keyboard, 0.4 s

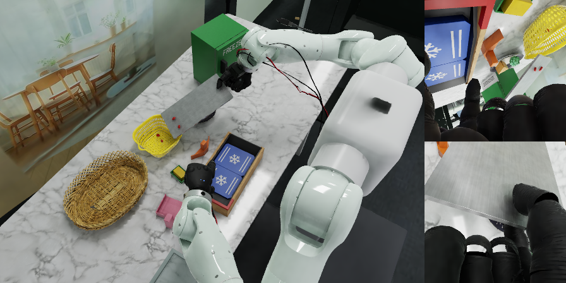R 17 898 869, -94 35 -4, -34 -92 -17, 3, tips 14 -135 192, 6 -149 183, -10 -130 105, 7 -131 92, 23 -123 99. L -24 974 528, 12 92 36, -15 -34 93, 57, tips -43 109 208, -43 183 193, -21 130 100, -12 126 86, 11 123 92. Camera 1079, 0 82 57, 100 0 0

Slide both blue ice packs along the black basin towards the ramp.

R> x3 L> z2
